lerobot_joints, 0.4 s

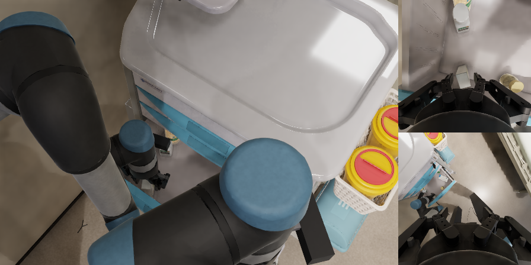R joints -205 -116 116 -88 -90 17, 328 -254 308, -2 1 -100, -66 -75 1, 85. L joints -209 -22 109 -177 -90 -44, 514 119 -311, 0 0 -100, 26 -96 0, 52. Camera 174 -299 973, 38 27 -88, 58 -81 0
{"right_j1.pos": -204.6, "right_j2.pos": -116.3, "right_j3.pos": 115.8, "right_j4.pos": -88.4, "right_j5.pos": -90.1, "right_j6.pos": 16.8, "right_grip.pos": 100, "left_j1.pos": -208.9, "left_j2.pos": -21.6, "left_j3.pos": 108.7, "left_j4.pos": -176.9, "left_j5.pos": -90.0, "left_j6.pos": -44.2, "left_grip.pos": 61}

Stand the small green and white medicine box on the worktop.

{"right_j1.pos": -204.6, "right_j2.pos": -116.3, "right_j3.pos": 115.8, "right_j4.pos": -88.4, "right_j5.pos": -90.1, "right_j6.pos": 16.8, "right_grip.pos": 100, "left_j1.pos": -208.9, "left_j2.pos": -20.4, "left_j3.pos": 108.0, "left_j4.pos": -177.3, "left_j5.pos": -90.1, "left_j6.pos": -44.1, "left_grip.pos": 56}
